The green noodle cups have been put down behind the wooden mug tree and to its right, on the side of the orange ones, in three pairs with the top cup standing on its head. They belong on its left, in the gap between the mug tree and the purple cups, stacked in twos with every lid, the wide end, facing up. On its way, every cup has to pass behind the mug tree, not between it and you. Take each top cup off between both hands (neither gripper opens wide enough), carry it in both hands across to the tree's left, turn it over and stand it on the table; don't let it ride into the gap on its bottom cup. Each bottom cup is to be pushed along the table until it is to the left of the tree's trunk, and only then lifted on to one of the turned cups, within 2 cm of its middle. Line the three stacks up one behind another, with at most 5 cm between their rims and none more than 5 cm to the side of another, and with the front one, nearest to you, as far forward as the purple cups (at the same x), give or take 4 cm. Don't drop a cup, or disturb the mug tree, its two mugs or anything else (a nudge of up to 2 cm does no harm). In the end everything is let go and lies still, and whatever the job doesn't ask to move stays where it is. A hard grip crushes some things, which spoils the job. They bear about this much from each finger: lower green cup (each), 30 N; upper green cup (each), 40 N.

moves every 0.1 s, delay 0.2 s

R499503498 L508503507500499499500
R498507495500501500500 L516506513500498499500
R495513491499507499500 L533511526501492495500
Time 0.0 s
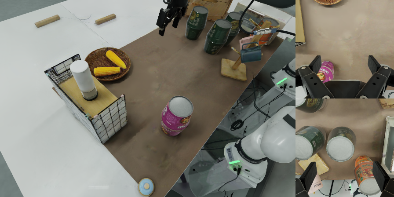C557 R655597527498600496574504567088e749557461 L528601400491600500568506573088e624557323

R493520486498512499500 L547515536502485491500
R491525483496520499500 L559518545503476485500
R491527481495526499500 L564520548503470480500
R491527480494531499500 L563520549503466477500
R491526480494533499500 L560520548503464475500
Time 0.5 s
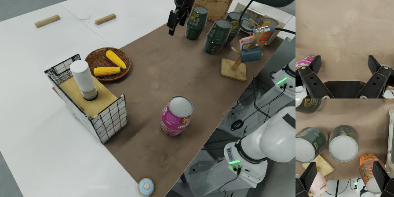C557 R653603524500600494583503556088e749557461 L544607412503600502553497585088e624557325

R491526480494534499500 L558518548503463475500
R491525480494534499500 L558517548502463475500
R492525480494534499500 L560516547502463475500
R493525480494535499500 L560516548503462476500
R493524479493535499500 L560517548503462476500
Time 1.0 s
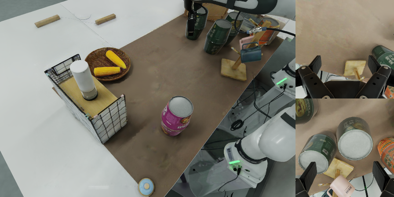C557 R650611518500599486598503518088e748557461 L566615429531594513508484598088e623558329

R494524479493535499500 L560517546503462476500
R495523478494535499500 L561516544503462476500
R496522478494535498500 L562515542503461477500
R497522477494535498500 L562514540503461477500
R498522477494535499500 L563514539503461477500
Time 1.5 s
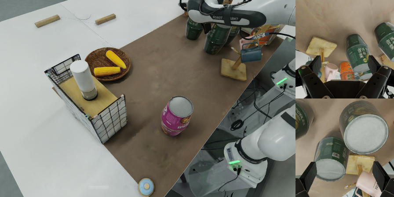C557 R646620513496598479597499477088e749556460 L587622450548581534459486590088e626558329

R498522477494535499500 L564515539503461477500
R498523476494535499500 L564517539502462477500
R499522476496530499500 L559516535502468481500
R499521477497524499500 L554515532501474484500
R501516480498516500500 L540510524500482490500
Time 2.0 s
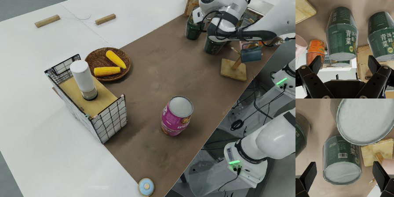C557 R643629507490596475580493441088e750556458 L611630468548564559422501562088e633556327

R501512483499511501500 L528506518500488494500
R503506488499507501500 L513501511500493497500
R504502491500505502500 L503499507500495498500
R503500492500504502500 L499499504500496499500
R503499493500503502500 L498498503501497499500
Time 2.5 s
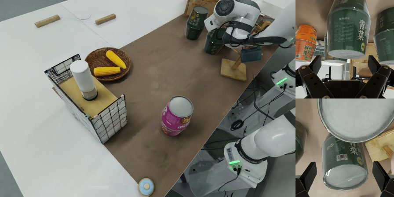C557 R642634503489596475573491432088e751555456 L623633474545561565415508551088e636556328

R503499493500503502500 L499498503
R503499493500503502500 L499498503
R503499494 L500499502
R503499496
R502499498
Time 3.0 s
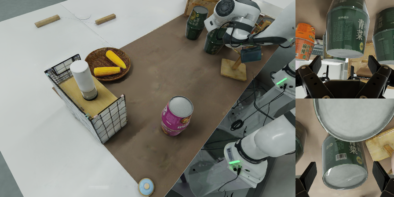C557 R642634502487596475572492431088e752555455 L622633475544560567414508550088e636556328

hold
hold
hold
R498501501
R498500501
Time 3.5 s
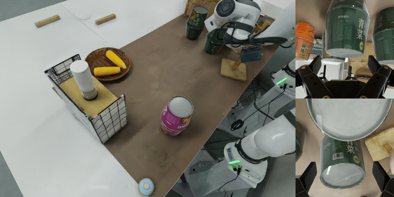C557 R643634501486596476571493430088e753554454 L623633475543560567413508549088e636557329

R498500501
R498500501
R498500501
R498500501
R498500501
R495508500 L499508502
R493516498 L499515504
R489530496 L498530507
R486542494 L497541510
R486550492 L500549514
R487553490 L503552517
R489537487 L509536521
R492521486 L513519524
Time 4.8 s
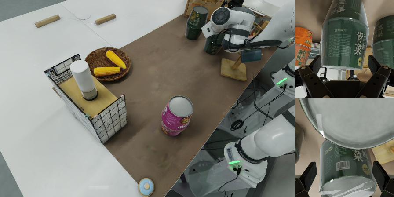C557 R638647500486596475571492430088e750556456 L623647477543560567413509548088e634558334

R495506485 L513503524
R497500485 L513495521
R499498488 L509493515
R500498491 L509493512
R500493491 L508488511
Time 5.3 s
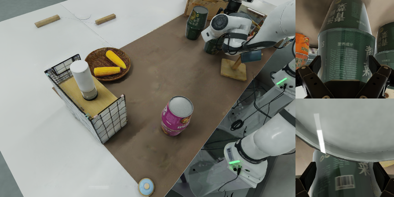C557 R636653496486596474571491430088e747556458 L626653481542561567412508548088e632561340

R500488492 L508483511
R500480492 L508476510
R500473492 L508470509
R501472491 L509469507
R502473490 L509469506
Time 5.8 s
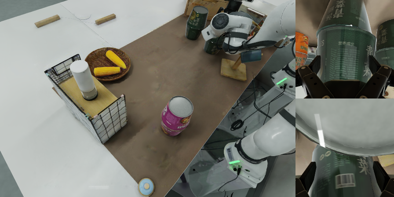C557 R635651496485596475570493429088e748556457 L626651483542561568412507547089e632561340

R502479490 L510476504
R502486490 L510482504499503499500
R502490490498499498500 L510487504499503498500
R503493490498499497500 L510489504499503498500
R502493490498499498500 L510489504499503498500
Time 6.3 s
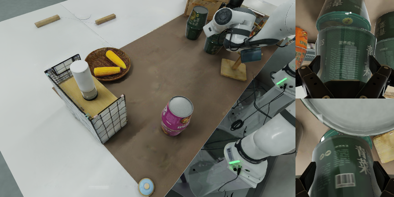C557 R635645496484596476570494429088e749556456 L625645483541560569412506547089e633560338

R502493490 L510489504499503498500
R501493490 L508490504500503499500
R499495490 L507492504
R499497490 L506494503
R499497490 L506495503
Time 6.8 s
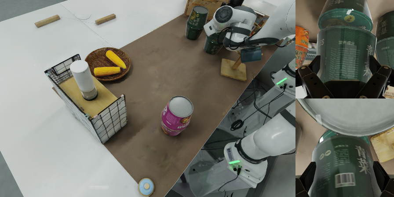C557 R636644496485596475570493429088e749555456 L626644483542561568412507547089e633559337

R498497490 L506495503
R498497490 L506495503
R498497490 L506495503
R498497490 L506495503
R498497490 L506495503
R498497490 L506495503
R498497490 L506495503
R498497490 L506495503
R494487487 L502485500
R490477484 L498474497
R476465472 L484463485
R463458461 L471455474501501499500
R447457448498494502500 L457454460503497497500
R436460438495489503500 L448456449505492496500
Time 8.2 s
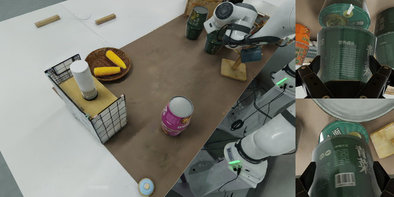C557 R634638495485596475569493428088e749556456 L624638482542560568413507548089e634558334

R429466431490483505500 L444460442509484495500
R427472428486478506500 L443461439513479494500
R428474425480474508500 L446461438519474494500
R428474421476470510500 L447460436523470495500
R436472421472468514500 L455460437528469500500
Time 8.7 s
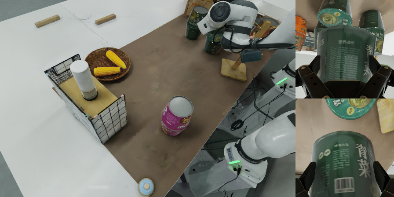C557 R612622477480593469578496437088e740559459 L604623464536552577408509537089e639554317

R444471420470467517500 L462460438530469504500
R459473426471470522500 L475465444529475512500
R472475433474472527500 L485470451527480520500
R484478442477475533500 L495475460524487528500
R491481449480479537500 L500478467522491535500
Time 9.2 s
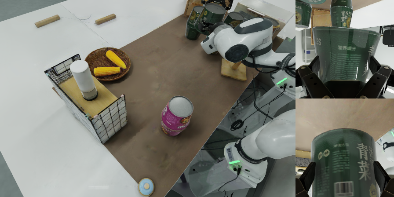C557 R590611453476572435595503468088e724570469 L588609440501518598400499501089e653556294

R497488455482482540500 L505482473520495539500
R502496459484484541500 L509486475519498542500
R506503462487486541500 L514490478517501544500
R508507465488487541500 L517493479515503545500
R509510467489488542500 L519496481513505546500
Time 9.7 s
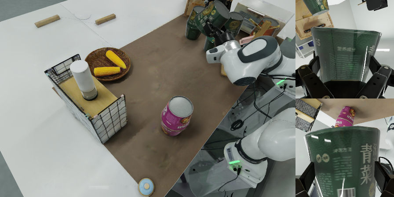C557 R587601440467537413589544486088e725572474 L586602429491491599410459488089e663560285

R509511468489488542500 L520499482512507546500
R509513468490487543500 L519503482510510546500
R510513469490486543500 L518507483509512546500
R511514471491485544500 L516512486507513546500
R512515474491485545500 L513517489506514545500
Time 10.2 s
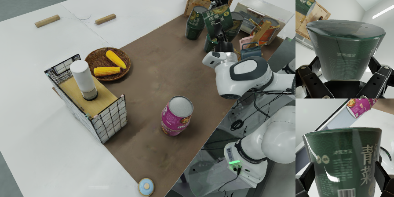C557 R589602433469511406561579489088e726574479 L591601421507477597439422486089e666560287

R512516476493485545500 L509521491504515544500
R511517478494486546500 L505522493503516544500
R509521480497486546500 L500526494502517544500
R509525480500486546500 L497530494501517544500
R509531481502487545500 L495535494500518543500
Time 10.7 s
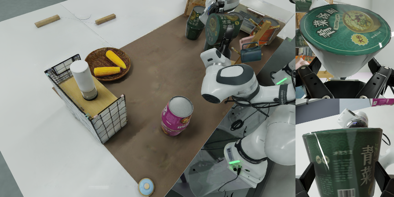C557 R593606426485489402514598487088e720585486 L599605414538484591488401488089e660557294

R509535481504488545500 L493538494500518542500
R509540482507489545500 L491541494499518542500
R508544482509491545500 L490542494499518542500
R508548482512492544500 L489545494499518542500
R507551484514494544500 L489546496499518543500
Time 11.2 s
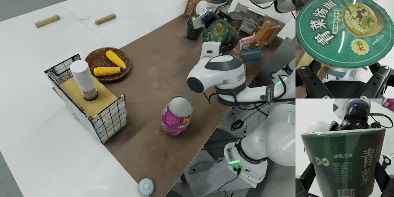C557 R596615422504489401463592489088e711597488 L601618409560513579538408487089e652555300

R508556485516495543500 L489549497498517543500
R507559485518496543500 L488550498498517543500
R506564484520498543500 L488554497498516544500
R507569483523499543500 L490555496499515545500
R510577482526501542500 L493561495500513545500
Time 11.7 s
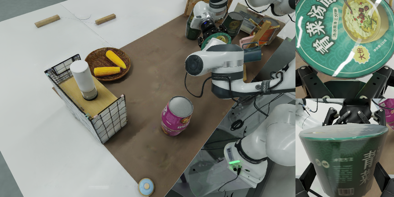C557 R598631418509508401422563498088e708599486 L600636404560550562575438477089e651554302

R513583482528502542500 L498567495501512545500
R515586482527502535500 L503570495500509539500
R515586482524501528500 L507570495500507532500
R514572483519500519500 L509558497500504521500
R511559486513500512500 L509547501501503512500
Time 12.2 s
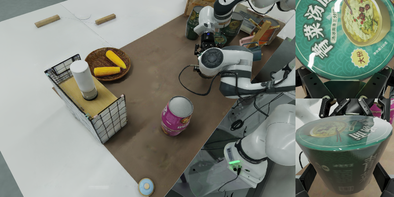C557 R597659415494536407402515512088e712593486 L595664400531580551593487464089e657555302

R508545489509500507500 L508534505502502505500
R505538492507499504500 L505527508503502502500
R502531494506499503500 L503521510503501501500
R501527494505499503500 L502518510
R501522493504499503500 L502512509
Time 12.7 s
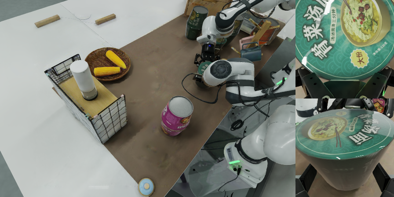C557 R600674413491543410401507513088e713592486 L596678398523583550593496463089e655555304

R501517493504498503500 L503507509
R501514493504498503500 L503504509
R501512493504498503500 L503502509
R501512493504498503500 L503502509
R501512493504498503500 L503502509
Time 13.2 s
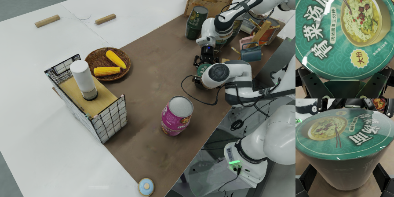C557 R600676413491543410401507514088e712593486 L596680398523583550593497463089e653554306

R501512493504498503500 L503502509
R501512493504498503500 L503502508
R501512493503498503500 L503502508
R501512493503498503500 L503502508
R501512493503498503500 L503502508
R501511492503498503500 L503502508
R501511492503498503500 L503502507
R501511492503498504500 L503502507
R501511492503498504500 L503502507
R501511492503498503500 L503502507
R501511491503498503500 L503502507
R501511491503498503500 L503502507
R501511491503498503500 L503502507
R501511491503498503500 L503502507
R501511491503498503500 L503502507
R501511491503498503500 L503502507
R502510500503498503500 L500501499
R503510508503498503500 L497501491
R505504521503498503500 L492495480
R507498534503498503500 L487490468
R510476539505500503500 L486471470502503499500
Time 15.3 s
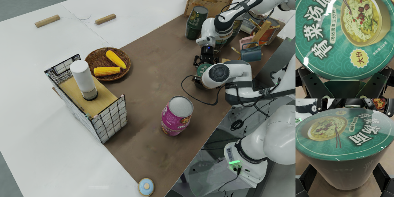C557 R600676414490544411401506514088e713593486 L596680398523583551593497463089e653555305

R514456539508501502500 L487454475502505499500
R518436534513506499500 L491437494504509498500
R523424527518511496500 L494427511505511498500
R528425530521515493500 L495427529505512497500
R532432537523518492500 L494432541504512496500
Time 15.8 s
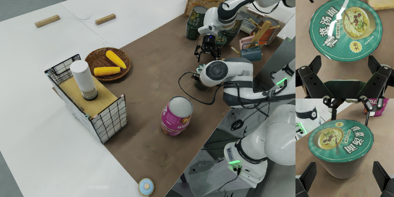C557 R599658425484545412402505520088e721584485 L592664396528579554589499455089e657556301

R531448553523520492500 L493443554503510495500
R529460566522520493500 L492454564502509495500
R525474578519519493500 L490467573501507494500
R521482585516518494500 L489476580501506494500
R517492591513517495500 L488483586501505494500
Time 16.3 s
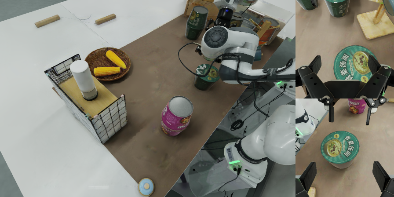C557 R603633437472562427408506539088e737565473 L592640415536574557583503444089e654555302

R515497595512516495500 L487487590502504494500
R513502597511514495500 L486491594502502494500
R510503599511512495500 L484494596502501495500
R509504599510511495500 L484497597502500495500
R507506599509511496500 L484499597502499496500
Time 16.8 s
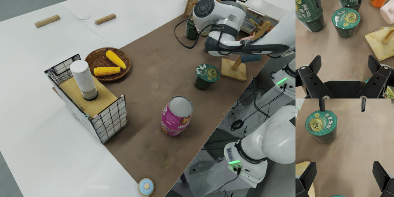C557 R607628472461573444420503560088e744560469 L593631449543571556578502437089e635555320

R505510599507509496500 L484503596501499497500
R505513599506508497500 L483506595501499498500
R505516600505506497500 L483510595
R506518600504505497500 L483513596500498499500
R507519591503503498500 L484515588
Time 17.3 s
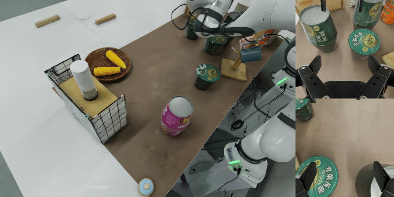C557 R610629506457579456429500571088e743564478 L594630483547567558577501436089e620565341

R506519582502502498500 L484517581
R505516564 L483516564
R505514551 L481513549
R503511533 L480509530
R503508522503498499500 L479506515
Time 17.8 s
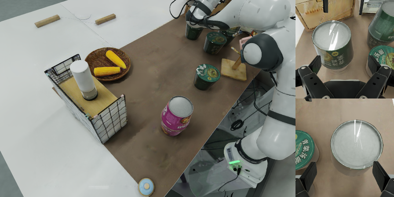C557 R612634532455579458433501574088e740572489 L596634510548565559577501436089e612580360

R503507514503498499500 L480504505
R503507511504498498500 L482503499497499501500
R504508510504498498500 L484504496497499501500
R504509511504498498500 L485505495497499501500
R504508510503499499500 L487505495
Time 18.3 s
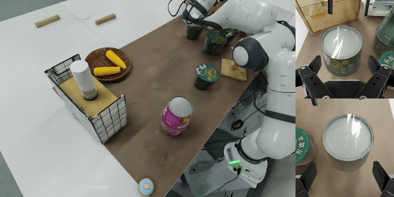C557 R612634535455579458432501574088e739575493 L594634515547565560578501437089e610586366

R503506507 L490504496
R502503504 L494503497
R500501502 L498501498
hold
L502499500
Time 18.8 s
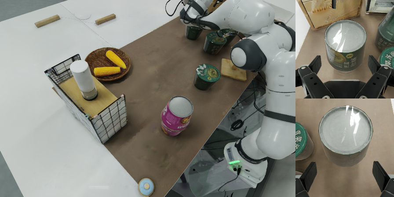C557 R613636538457581460432500573088e738576493 L590636514546566559578500438089e609587366

L502499500
L502499500
L502499500
L502499500
L502499500
L502499500
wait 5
R499508500 L500508501
R497516500 L500516503
R495531499 L500531506
R492544499 L500545509
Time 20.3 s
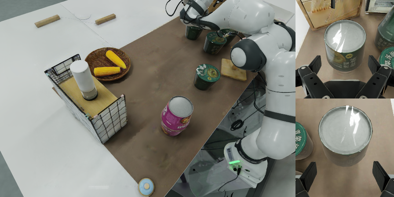C557 R613636538457581460432500573088e738577493 L591636514547566559578500438089e608588366

R489552496 L502554513
R487555493 L505557517
R484539487 L510541520
R483522483 L513523522503500501500
R486508483 L514508520503501501500
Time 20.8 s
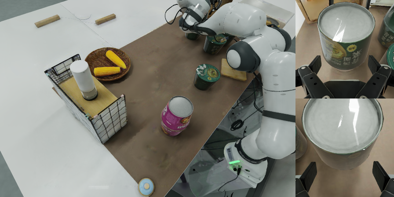C557 R609653536457580459431501573088e736580496 L593652516547567557578498438089e608592369

R490501484 L512500518503500502500
R494499490 L506499513
R496499490 L506500511
R497494491 L505496510
R497489491 L505491509
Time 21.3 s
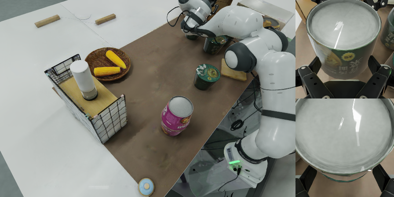C557 R606655533457580459430500572088e734581496 L596654520546567558578500438089e609595372

R497481491 L505484509
R497474491 L506479508
R497472491 L506479506
R498473490 L506480505
R498480488 L507487503
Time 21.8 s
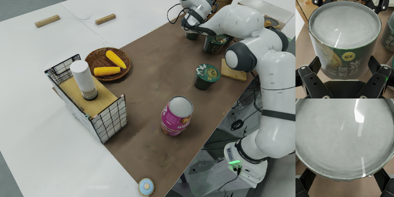C557 R606651534456581461431498572088e734580495 L596649521545567559579501438089e609595372

R498486487498501498500 L507493502
R498490487497501498500 L507497502
R498492487497501498500 L506499502
R498493487497500498500 L506499502
R498493487498500498500 L506499502
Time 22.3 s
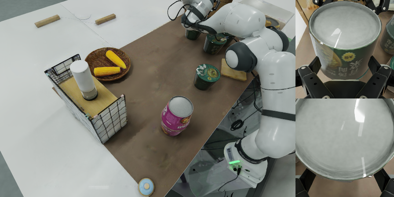C557 R606648534456581461431497573088e735579494 L596646522546567559579501438089e609595372

R497493488 L505500502
R496494489 L504500502
R496495489 L504500502
R496496490 L504500502
R496496490 L504500503
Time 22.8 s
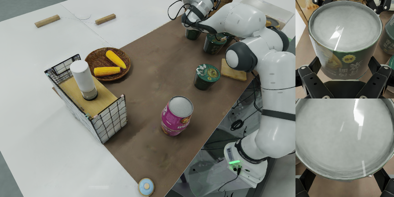C557 R606647533457582461432499573088e735579493 L596646521546567558579500438089e610595372

R496496490 L504500503
R496497490 L504500503
R496497490 L504501503
R496497490 L505501503
R497497490 L505501503
R497497490 L505501503
R496497490 L504501503
R496497490 L504501503
R495487486 L503490498
R493476481 L502480494
R487464463497499502500 L496467476502500498500
R482456446496499503500 L491459460504500497500
R475455423491498506500 L485458437507500492500
R471457407486497508500 L483459422510499488500
R471465395478497505500 L483465411509496480500
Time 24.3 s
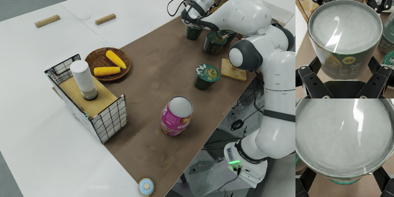C557 R603638528456581461432498574088e735577491 L593637516546567559579500438089e609589367

R471473391472497502500 L485471407508494474500
R473480393465498496500 L487476410504490467500
R475483398459498491500 L489478415500488462500
R477485410456500487500 L491481427497485460500
R477483420455501485500 L491483437494483458500
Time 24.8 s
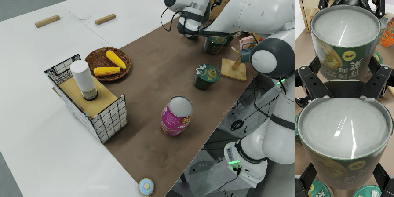C557 R592624495454567441432517572088e733574486 L583623484561547564578479441089e608570345

R477482431455504483500 L492486447492481458500
R476480439456506482500 L493488452490480458500
R476480445457509481500 L495490457489478458500
R476481450459511479500 L496492459488477459500
R478484454461513477500 L499495462486477460500
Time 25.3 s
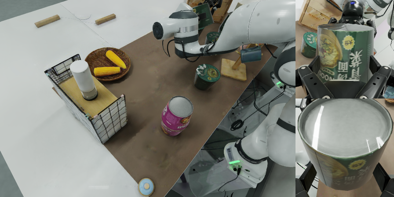C557 R586620468462541417446563555088e726581489 L576617461566520573564436459089e611563331

R478488457463515476500 L500498463485476460500
R478492461467517473500 L502502465484476461500
R479496464469518471500 L503505467483475462500
R482502468472519469500 L505508471481475464500
R485507471475519467500 L506510473479475465500
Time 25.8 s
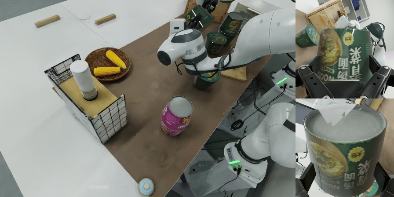C557 R580616452457512411482596522088e724583489 L569615445547505588526404491089e623557322

R489512473478519465500 L507513476478475466500
R490516475481519463500 L509516477477475467500
R491522478484519461500 L510520479475476468500
R492527480486518459500 L511524481474477468500
R493533483489517457500 L512528484473479469500
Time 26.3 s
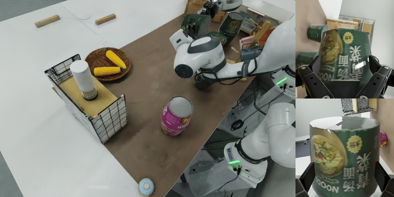C557 R574618444444507418526596491088e724580485 L564619435523517596480404522089e638554315

R494539485491516456500 L513532485471481470500
R495547487493515455500 L513537488469483470500
R496552488494513455500 L512541490468484471500
R497557489496511454500 L511547493468486472500
R496560490497509454500 L508550495467487473500
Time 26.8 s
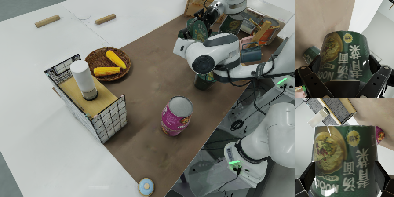C557 R572627439439525424564571472088e723576478 L563630428511544589442430541089e648554312

R495567490498508454500 L504558497466489473500
R493572491498506454500 L499566500466491473500
R491576493497504460500 L496574503470494476500
R489581495497503465500 L494578507475496479500
R489573497497502477500 L494568510484498485500
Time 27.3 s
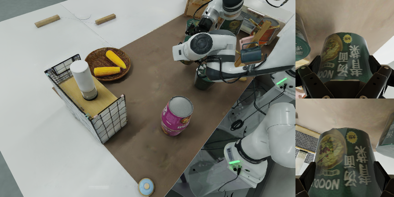C557 R573650436456556430590525464088e715579470 L566651421518575564417477551089e643554316

R489562498498502486500 L495555512492499490500
R489546498498501493500 L495540514497499495500
R491534497498501496500 L497530514
R493524497 L498520513
R494518496 L499515513
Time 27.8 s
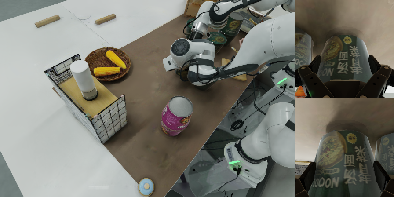C557 R572674436470565430592501462088e704591470 L564675420530582548414501551089e623557324

R494512496 L500509513
R494508495 L500505512
R494507495 L500503512502501502500
R495507495 L500502512502501502500
R495507495 L501502512502501502500
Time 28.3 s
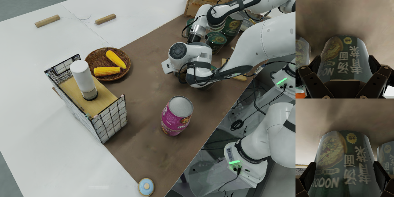C557 R572677436471565430592500462088e703594471 L564678420530582548414502550089e620558325

R495507495 L501502512
R495507495 L501502512
R495507495 L501502512
R495507495 L501502512
R495507495 L501502512
R495507495 L501502512
R495507495 L501502512
R495507495 L501502512
R498507502 L497502505
R502507509 L493501498
R507502522 L486497487
R512498535 L480493477
R519483549501505498500 L481476479503503500500
R525469559503510497500 L485460484504506500500
R534463570506518494500 L495452506505510499500
R544463575508525490500 L503450525506514499500
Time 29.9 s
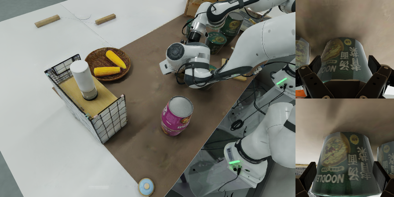C557 R572674443469564430591500459088e705592472 L561675418531581549414503550089e620558324

R552471580509528489500 L508460541506515498500
R555480584509529490500 L508472551505514498500
R556489586508527491500 L506486558504512497500
R556495588507525492500 L503497563504510496500
R555500588506522493500 L500507565504509496500
